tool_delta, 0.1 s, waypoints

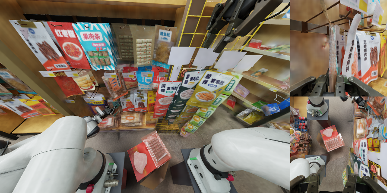R 208 56 286, -17 99 -2, -10 0 100, 49. L -297 696 559, 68 -7 73, 73 1 -69, 14. Camera 1217, 2 70 72, 100 -3 0

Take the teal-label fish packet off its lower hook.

R500500500500500501501 L504495501498501498486
